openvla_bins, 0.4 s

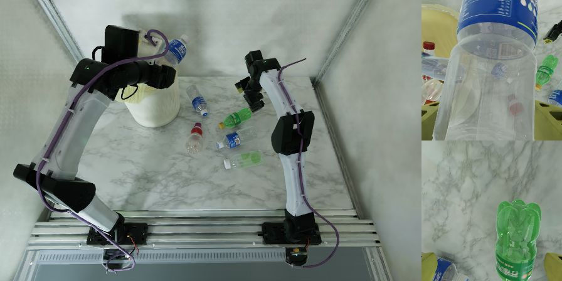R 153 -176 955, -11 26 96, 50 85 -17, 86. L -152 -213 670, 34 -33 88, 90 38 -20, 62. Camera 851, 1 -51 -86

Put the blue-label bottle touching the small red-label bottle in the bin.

129 128 128 128 128 128 235 81 82 165 116 115 91 61
